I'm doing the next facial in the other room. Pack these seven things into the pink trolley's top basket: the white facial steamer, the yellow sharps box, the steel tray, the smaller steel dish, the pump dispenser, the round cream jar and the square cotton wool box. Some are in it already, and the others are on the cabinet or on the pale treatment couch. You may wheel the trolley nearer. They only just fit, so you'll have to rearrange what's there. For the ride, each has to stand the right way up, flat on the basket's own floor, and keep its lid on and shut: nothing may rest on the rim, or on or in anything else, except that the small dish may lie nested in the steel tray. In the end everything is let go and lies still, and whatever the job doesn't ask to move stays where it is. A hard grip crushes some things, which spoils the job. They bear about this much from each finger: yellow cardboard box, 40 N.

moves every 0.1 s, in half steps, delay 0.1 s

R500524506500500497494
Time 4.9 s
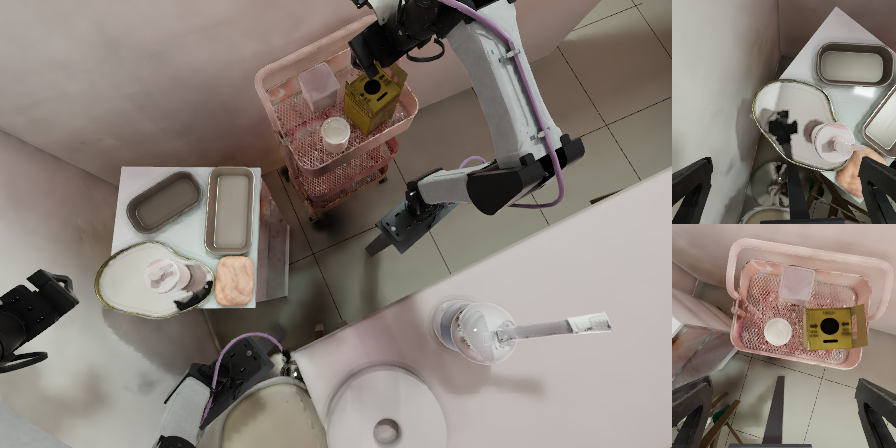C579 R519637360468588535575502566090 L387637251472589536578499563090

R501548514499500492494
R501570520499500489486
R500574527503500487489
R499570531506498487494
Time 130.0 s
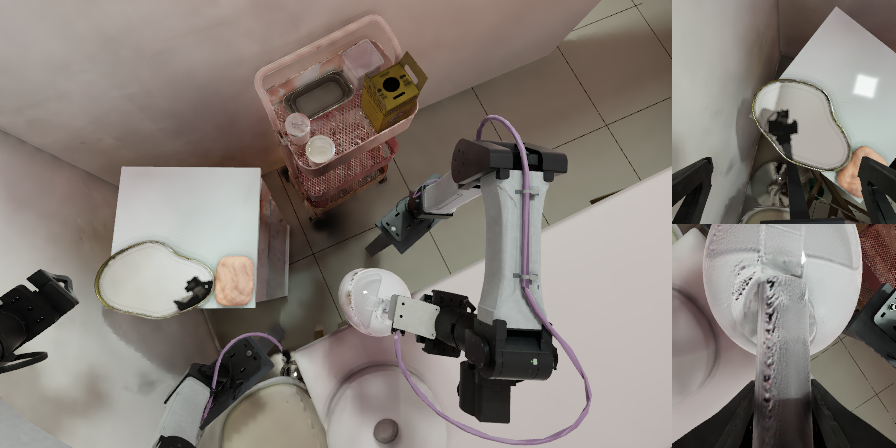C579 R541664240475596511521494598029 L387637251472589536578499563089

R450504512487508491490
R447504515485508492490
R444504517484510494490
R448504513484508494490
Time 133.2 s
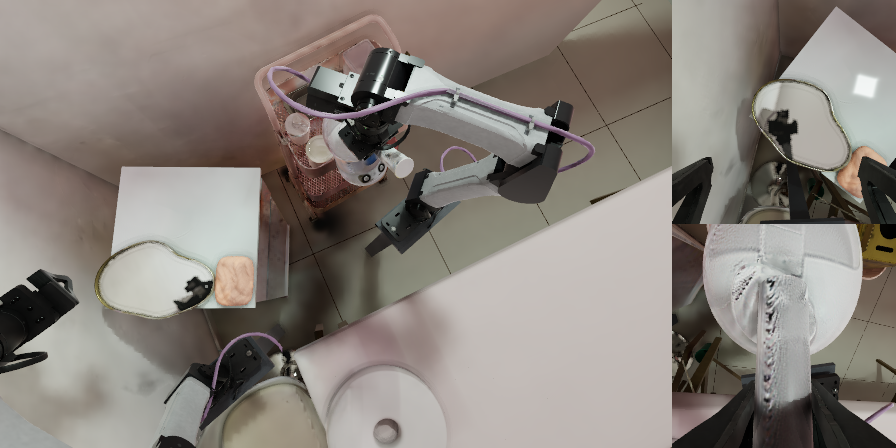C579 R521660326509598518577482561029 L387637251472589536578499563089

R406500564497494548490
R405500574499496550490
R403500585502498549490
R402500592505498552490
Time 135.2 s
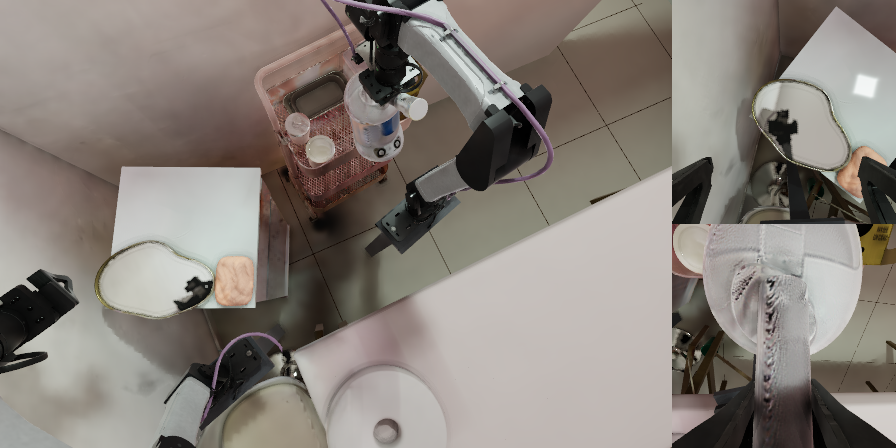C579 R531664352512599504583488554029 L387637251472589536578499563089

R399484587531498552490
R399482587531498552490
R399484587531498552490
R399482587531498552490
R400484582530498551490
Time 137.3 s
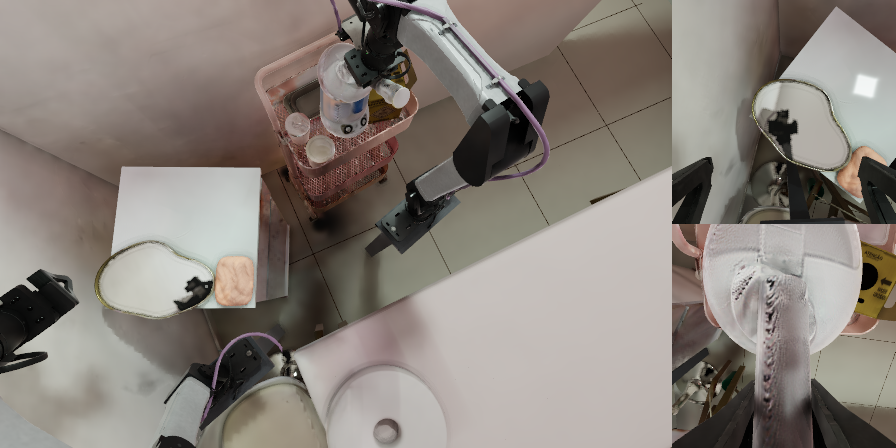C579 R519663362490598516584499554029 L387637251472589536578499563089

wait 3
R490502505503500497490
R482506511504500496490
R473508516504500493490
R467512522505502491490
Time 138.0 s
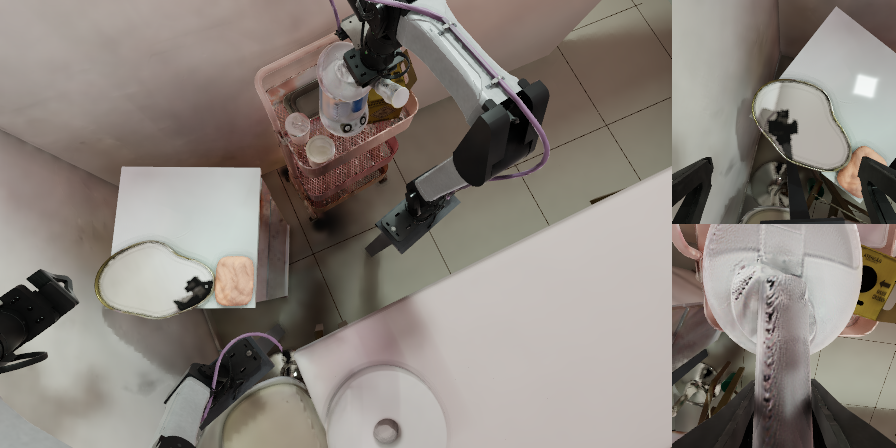C579 R518663363490598517584499555029 L387637251472589536578499563089

R466512526506502490490
R466508529509504490490
R476512530511506491490
R485518529511506491490
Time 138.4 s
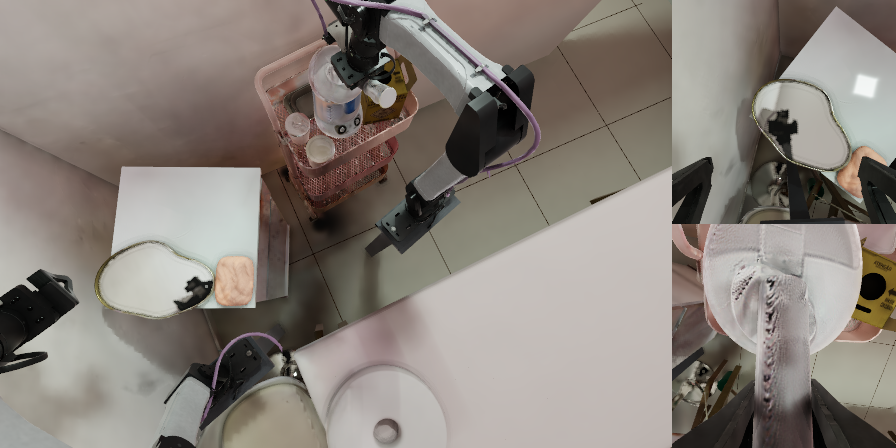C579 R512666364493598516582496556029 L387637251472589536578499563089

R496528526509506492490
R504538520508506491490
R508550512506506490490
R512558508502506489490
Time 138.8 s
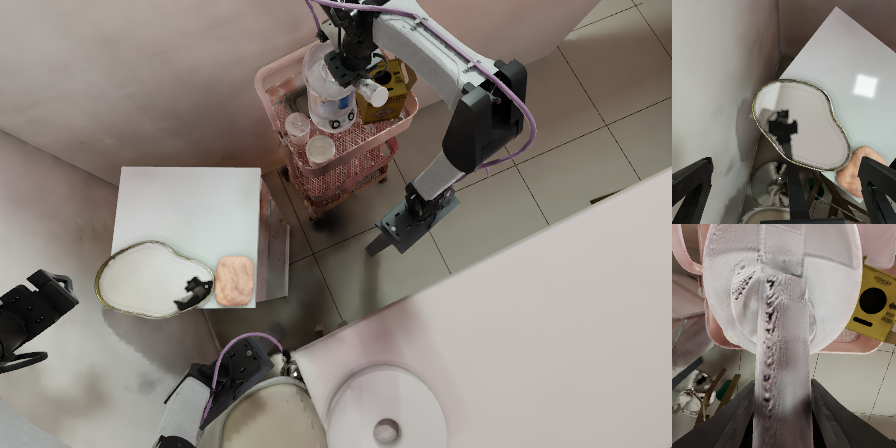C579 R510669367492598520583495556029 L387637251472589536578499563089

R513558503502504489490
R512556505502504489490
R510556509505504491490
R508554512505504491490
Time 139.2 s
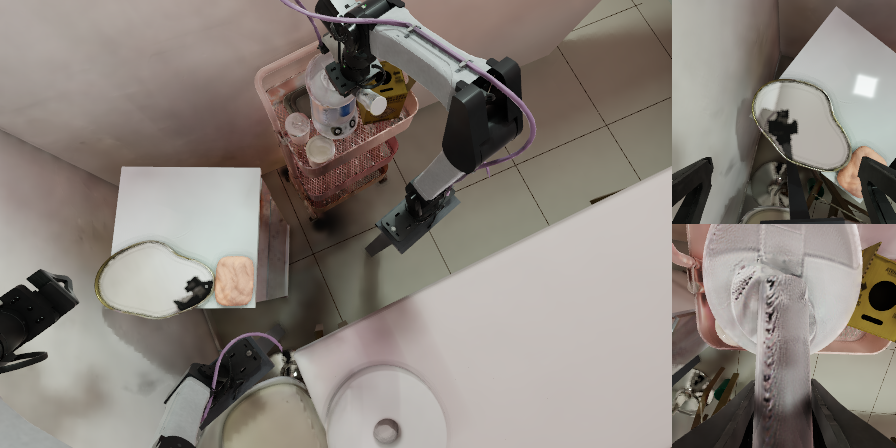C579 R511676366493598519583495555029 L387637251472589536578499563089

R512552508505504491490
R515550498502504491490
R522544490501504490490
R525536487502504491490
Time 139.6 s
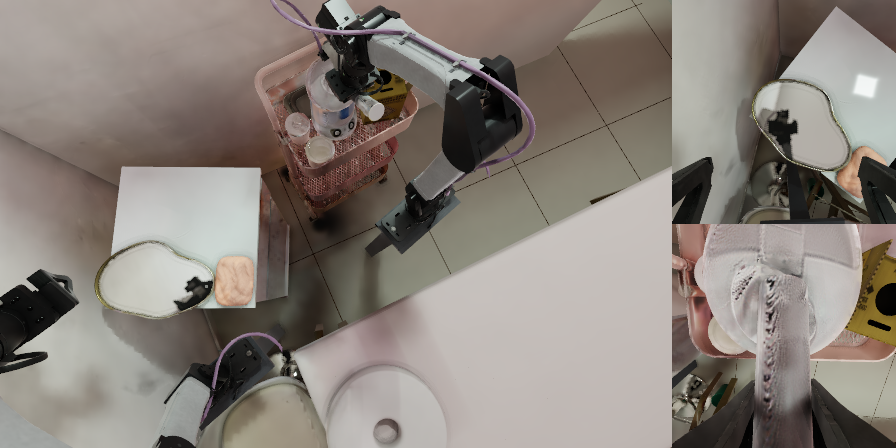C579 R511683366493598520583494555029 L387637251472589536578499563089

R526526486504504493490
R526518489505502494490
R525506490507502495490
R525498490508502497490
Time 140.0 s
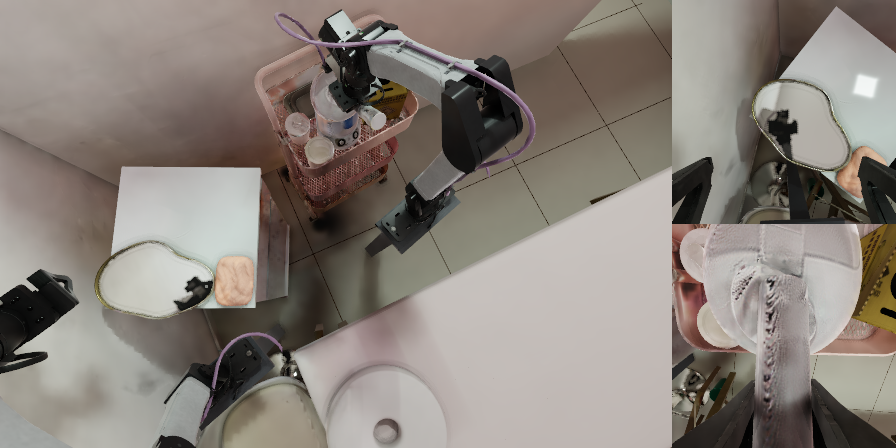C579 R513689363495598518583494555029 L387637251472589536578499563089

R526496491508502497490
R529498494507502495490
R528498495505502494490
R527500497504502493490
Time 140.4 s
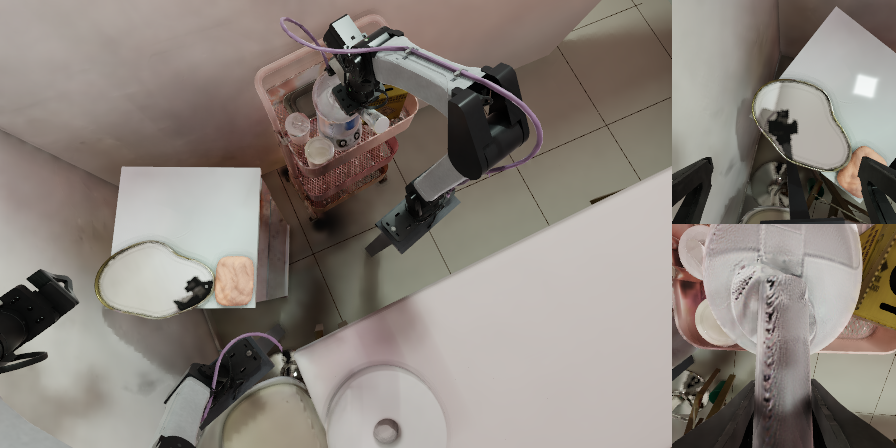C579 R515688362494598519583494555029 L387637251472589536578499563089

R528502498504502493490
R530500500504502496490
R531500501504502496490
R526500501504500496490
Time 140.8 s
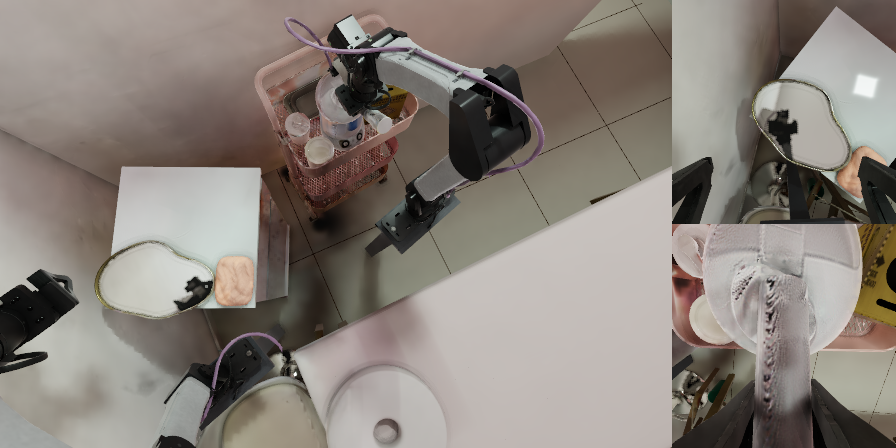C579 R517689362495598519584494555029 L387637251472589536578499563089

R517498499505500494490
R513498498504500496490
R513498498504500496490
R514498496504500496490
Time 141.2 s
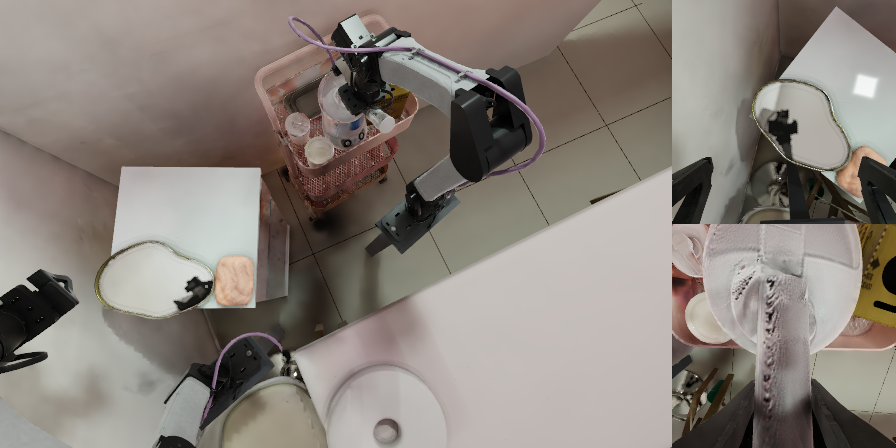C579 R518689362495598519584494555029 L387637251472589536578499563089

R513498498504500496490
R511498499502502494490
R509500502502502494490
R509500502
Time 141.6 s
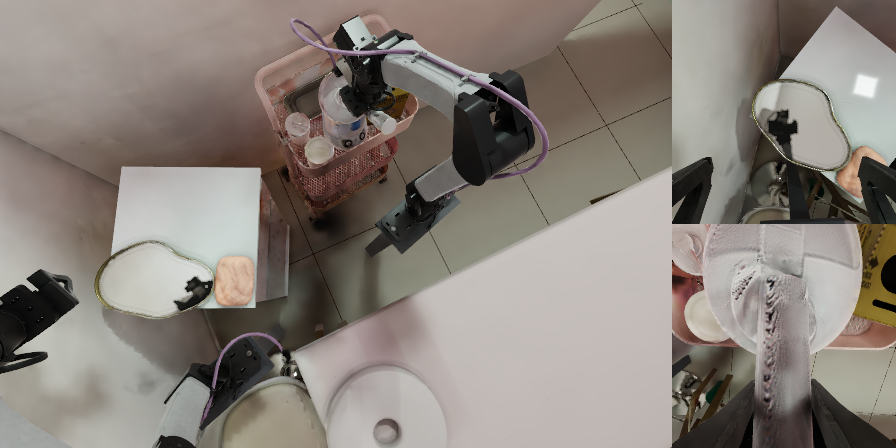C579 R519689362495598520583493555029 L387637251472589536578499563089

R509500502
R506500502
R507502501
R504502501
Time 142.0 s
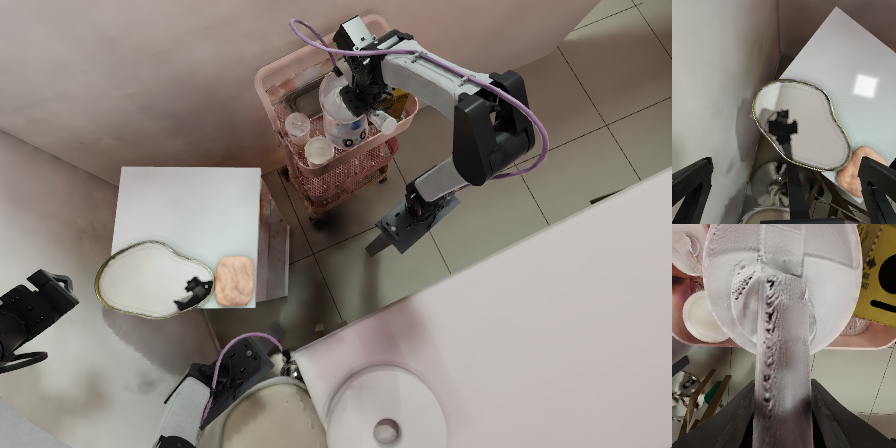C579 R519689362495598521583492555029 L387637251472589536578499563089

R504502501
R504502501
R503502500
hold
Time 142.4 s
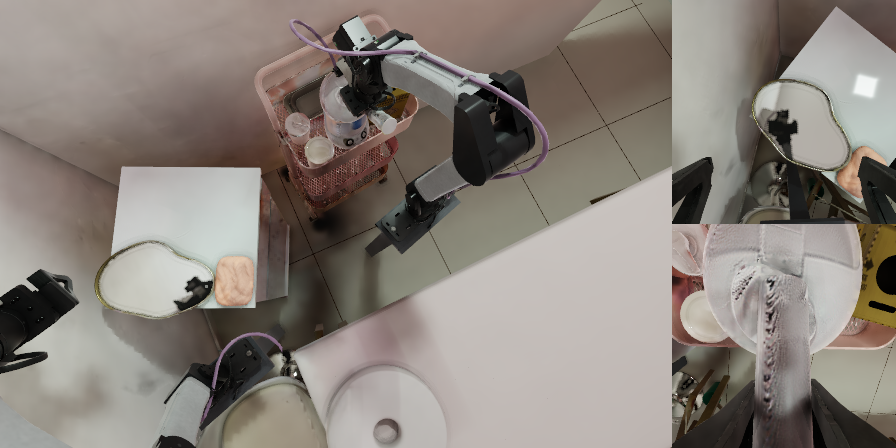C579 R519689362496598521583492555029 L387637251472589536578499563089

hold
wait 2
R501510499499502501490
R500516497
R498524496496502504490
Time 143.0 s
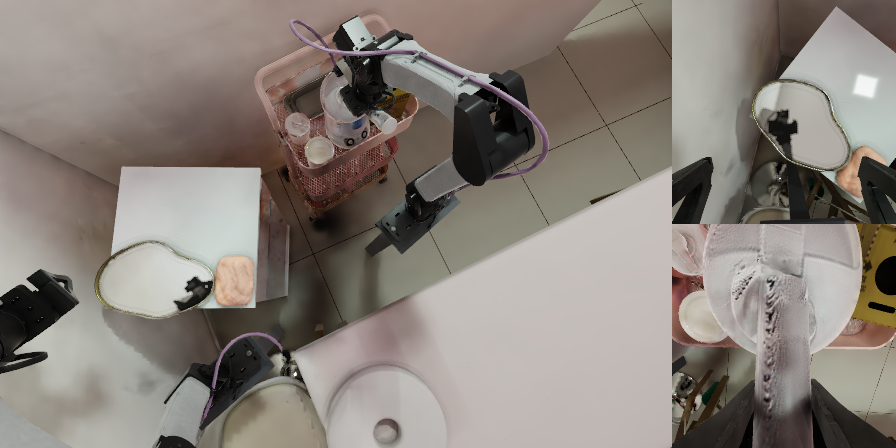C579 R519689362496598521583491555029 L387637251472589536578499563089

R497528495495502506490
R497534495493502507490
R498534493493502507490
R494532498494502510490
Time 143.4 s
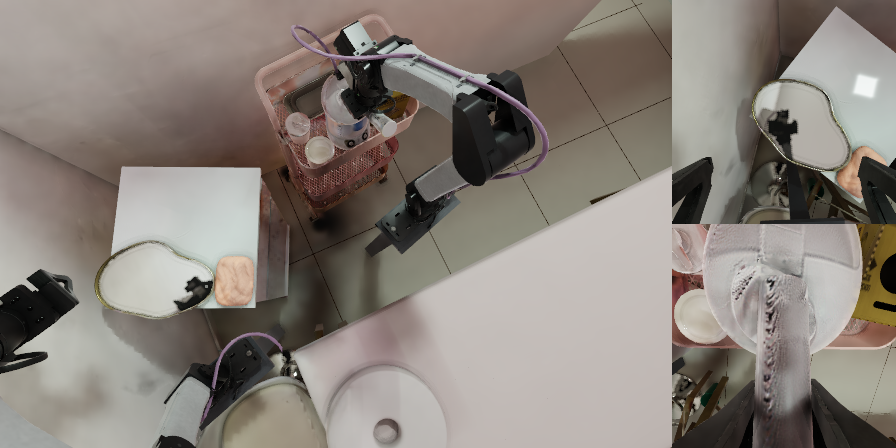C579 R520692362497598521584491554029 L387637251472589536578499563089

R489530501495502512490
R485522502495500512490
R482522503495498512490
R483524501494498510490
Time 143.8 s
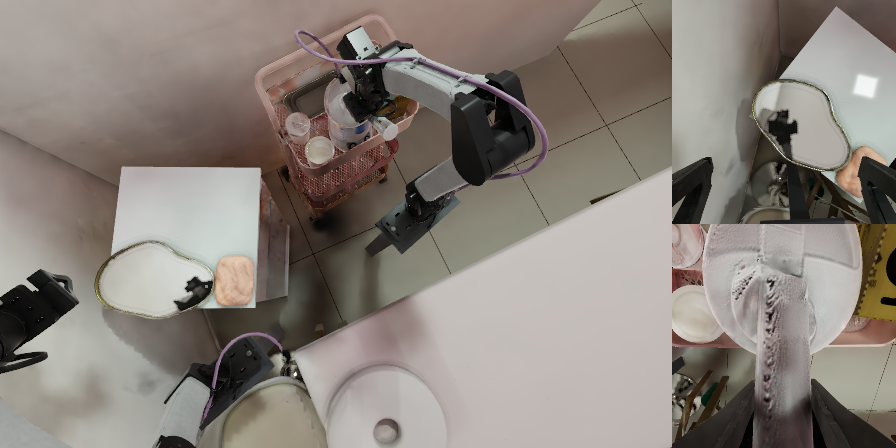C579 R522694361497598521584491553029 L387637251472589536578499563089

R483526501494498510490
R482528500494498510490
R483524498494498510490
R483520498494498510490
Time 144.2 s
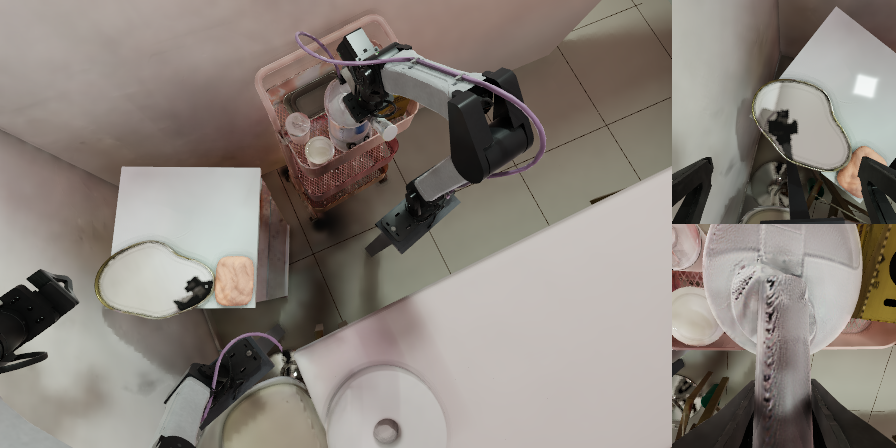C579 R522696362497598521584491553029 L387637251472589536578499563089

R483516498494498510490
R483514498495498512490
R483514498495498512490
R483514498494498510490
R481512497495498509490
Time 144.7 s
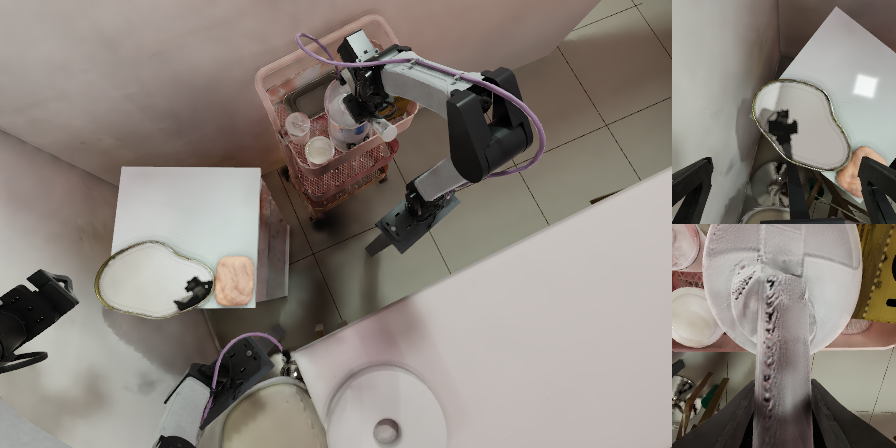C579 R522697362497598521585491552029 L387637251472589536578499563089

R483510495495496509490
R485508492495496506490
R490506491493496505490
R497504489494498500490
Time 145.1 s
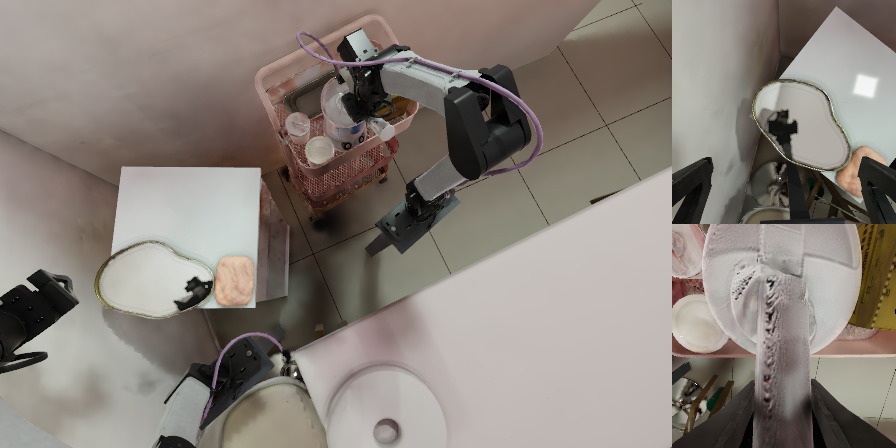C579 R520697363493597521585495553029 L387637251472589536578499563089

R501502490
R502502491
R504502493
R504502493
R504502493
R504502493
R504502493
R504502493
R505502494
R505502494
R505502494
R504502493496500499526
R504502493496500499526
R504502493496500499523
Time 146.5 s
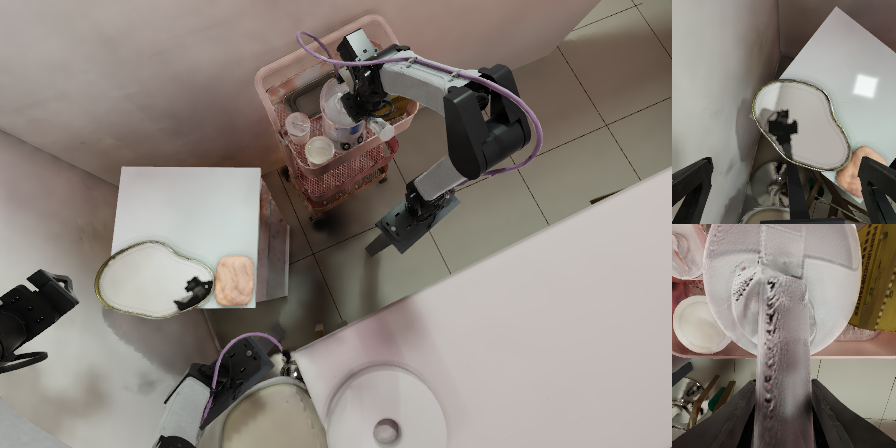C579 R518696364491597522585495553042 L387637251472589536578499563089

R514518475491500495500
R519524466488500492500
R519524466488500492500
R518504471490500494500
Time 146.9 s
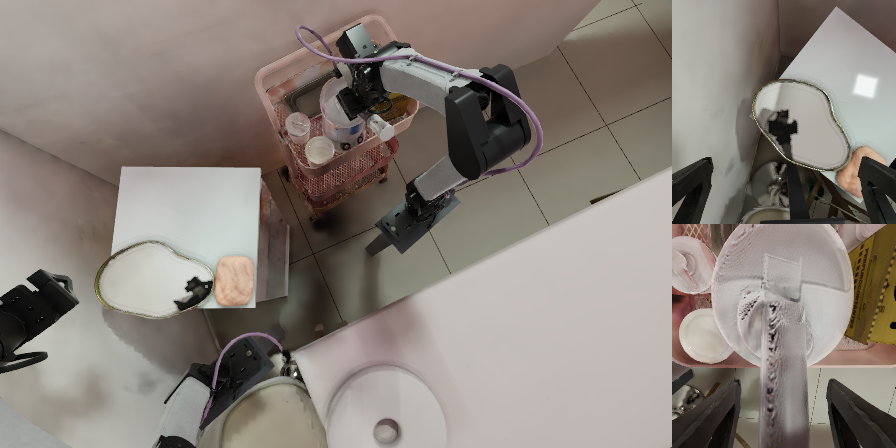C579 R518696365491597524585495553054 L387637251472589536578499563089

R514478478493500496500
R509458484
R505448488
R502436491
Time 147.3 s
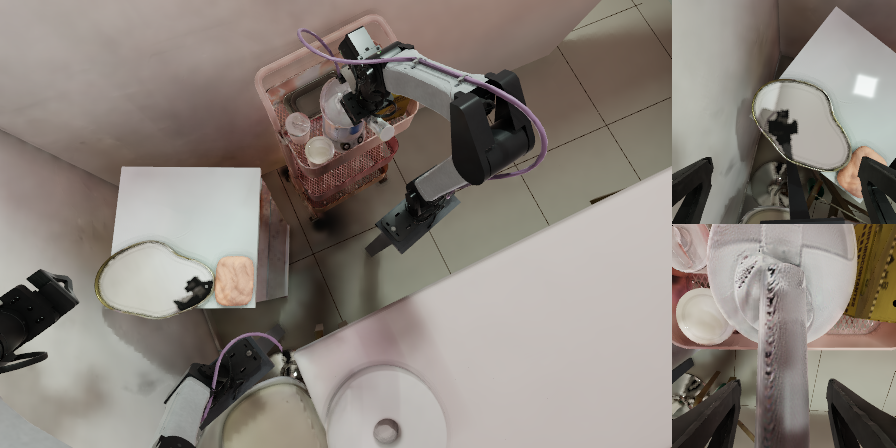C579 R520694361493598520585495553054 L387637251472589536578499563089

R503430487
R506416484501500501508
R506406481503500503508
R505392483509500508509
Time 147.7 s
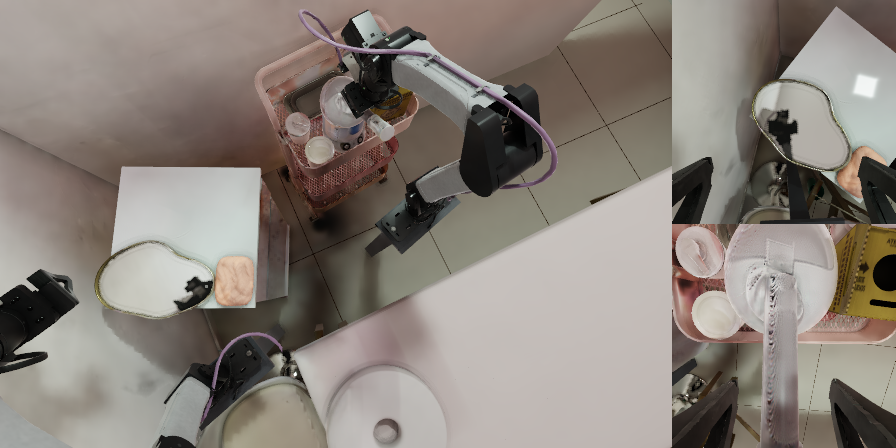C579 R521682361491597522585496553059 L387637251472589536578499563089

R503384487512498513505
R502380491517498517507
R501380493518498519505
R501420493512498513500
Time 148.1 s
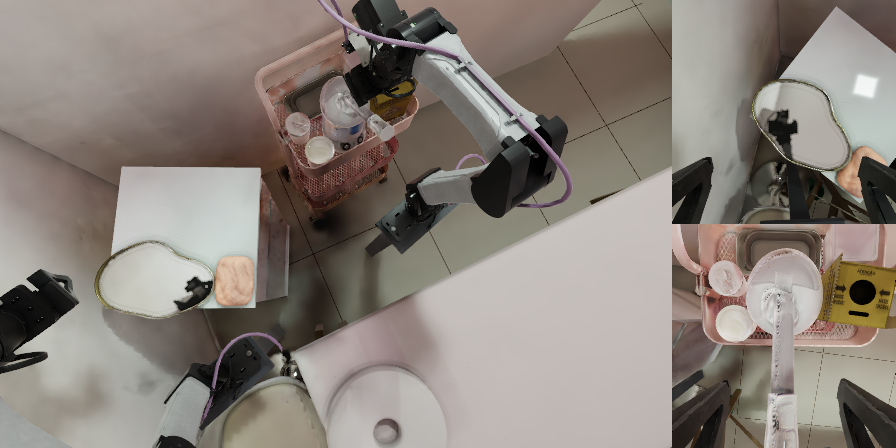C579 R520663360483593531585498553068 L387637251472589536578499563089

R503462497505498507500
R503494497
hold
R499500504
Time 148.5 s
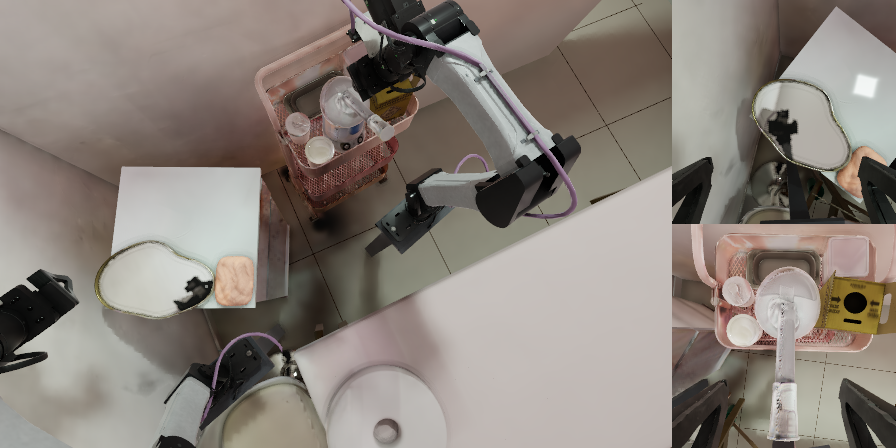C579 R520656358478591535584499554070 L387637251472589536578499563089

R499498507
R498498509
R498498506
R498498506
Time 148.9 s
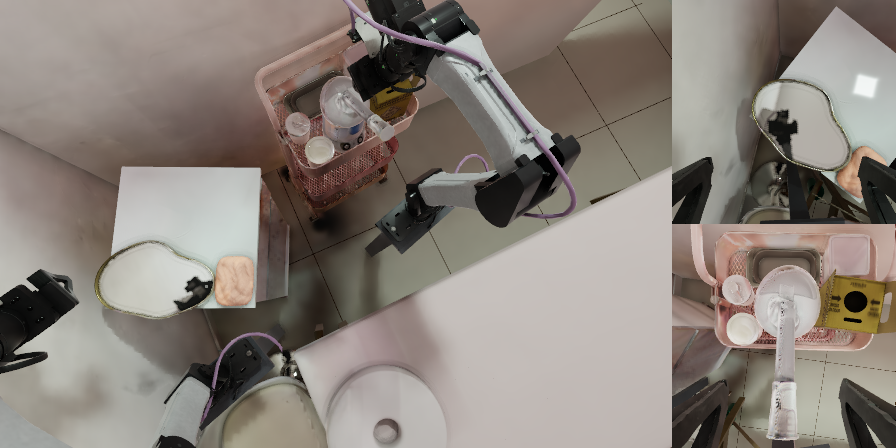C579 R520656358479592534584500554070 L387637251472589536578499563089

R497496503
R497496503
hold
hold
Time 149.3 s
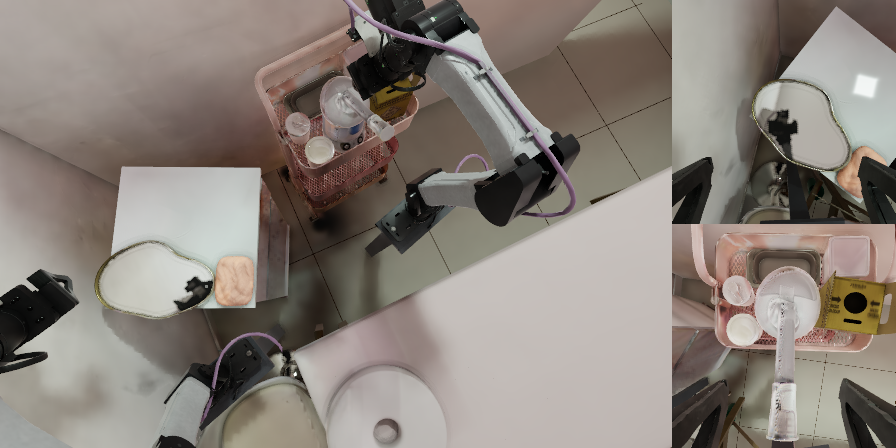C579 R520656359478591534584500554070 L387637251472589536578499563089

hold
hold
hold
hold
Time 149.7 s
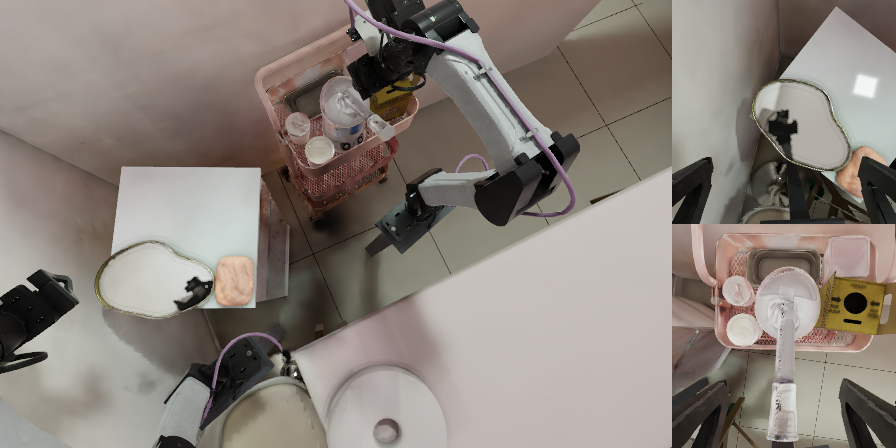C579 R520656359478591534584500554070 L387637251472589536578499563089

hold
hold
hold
hold
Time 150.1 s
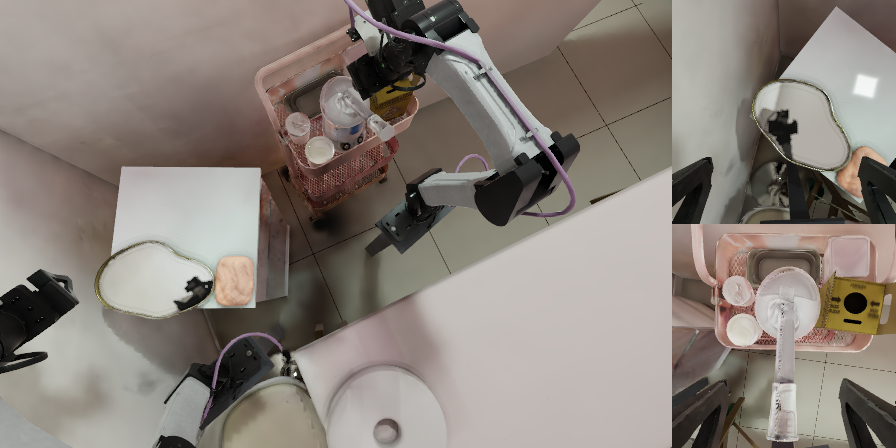C579 R520656359478591534584500554070 L387637251472589536578499563089

hold
hold
hold
hold
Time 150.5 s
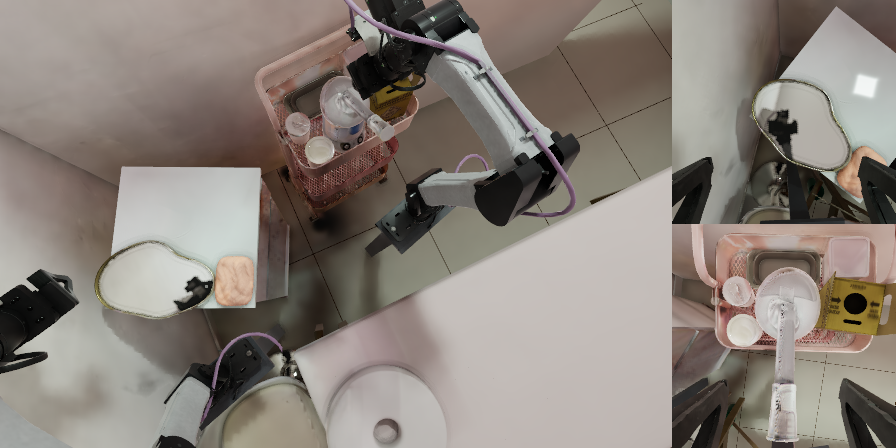C579 R520655359478591534584500554070 L387637251472589536578499563089

done
